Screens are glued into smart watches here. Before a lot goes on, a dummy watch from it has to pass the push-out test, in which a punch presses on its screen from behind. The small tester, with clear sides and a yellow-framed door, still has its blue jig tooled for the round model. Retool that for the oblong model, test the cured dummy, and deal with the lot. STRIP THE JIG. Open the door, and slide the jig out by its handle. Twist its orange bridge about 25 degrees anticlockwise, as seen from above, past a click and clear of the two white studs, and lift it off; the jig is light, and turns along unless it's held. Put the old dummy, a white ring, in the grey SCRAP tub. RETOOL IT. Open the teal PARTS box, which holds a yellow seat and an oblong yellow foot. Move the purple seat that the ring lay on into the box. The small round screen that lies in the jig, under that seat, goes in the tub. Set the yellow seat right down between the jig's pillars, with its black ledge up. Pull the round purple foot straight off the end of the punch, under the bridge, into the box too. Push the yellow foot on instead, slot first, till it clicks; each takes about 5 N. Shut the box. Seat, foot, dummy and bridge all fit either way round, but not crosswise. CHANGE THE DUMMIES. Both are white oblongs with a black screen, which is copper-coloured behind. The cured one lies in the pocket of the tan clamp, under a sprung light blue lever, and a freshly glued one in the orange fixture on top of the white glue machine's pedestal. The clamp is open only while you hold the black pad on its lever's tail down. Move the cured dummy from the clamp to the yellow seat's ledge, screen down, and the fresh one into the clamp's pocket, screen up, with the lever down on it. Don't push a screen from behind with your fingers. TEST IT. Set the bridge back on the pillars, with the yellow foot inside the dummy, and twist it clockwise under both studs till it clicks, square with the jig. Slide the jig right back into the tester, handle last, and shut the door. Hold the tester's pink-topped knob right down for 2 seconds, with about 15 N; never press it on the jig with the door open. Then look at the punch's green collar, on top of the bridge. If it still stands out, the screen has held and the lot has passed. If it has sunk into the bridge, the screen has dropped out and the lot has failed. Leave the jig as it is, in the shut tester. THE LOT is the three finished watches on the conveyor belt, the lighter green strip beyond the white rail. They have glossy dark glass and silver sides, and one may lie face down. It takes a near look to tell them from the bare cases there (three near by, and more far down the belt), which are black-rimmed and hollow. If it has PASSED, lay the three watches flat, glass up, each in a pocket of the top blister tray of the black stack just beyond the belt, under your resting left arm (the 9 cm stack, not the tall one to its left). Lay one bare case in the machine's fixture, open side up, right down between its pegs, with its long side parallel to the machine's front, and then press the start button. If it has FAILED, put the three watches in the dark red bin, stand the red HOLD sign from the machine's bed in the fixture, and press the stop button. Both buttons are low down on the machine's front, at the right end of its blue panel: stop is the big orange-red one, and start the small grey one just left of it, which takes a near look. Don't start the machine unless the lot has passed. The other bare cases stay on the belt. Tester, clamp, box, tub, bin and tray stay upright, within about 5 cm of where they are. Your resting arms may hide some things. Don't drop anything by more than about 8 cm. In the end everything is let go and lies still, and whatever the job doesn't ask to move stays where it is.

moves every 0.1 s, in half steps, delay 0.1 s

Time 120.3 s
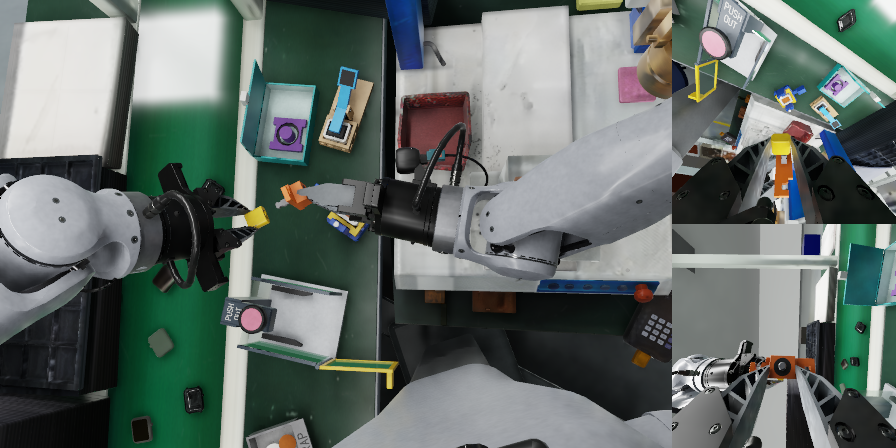C576 R454650277402500519500600500028e572601288 L443650271539590517459500591021e402529213

L503500504
hold
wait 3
L501502507
L502506510501500503490
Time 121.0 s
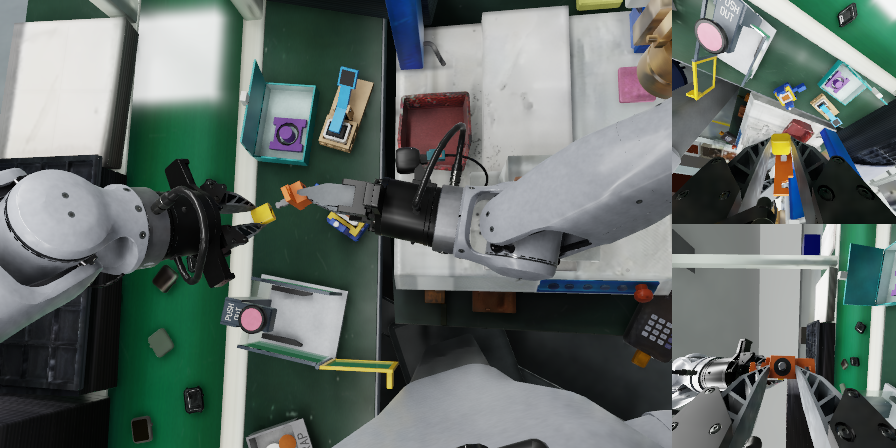C576 R454650277402500519500600500028e572601288 L443650272539591517460500591021e403529215

L505504507
L507502504
L505500503
L505500503
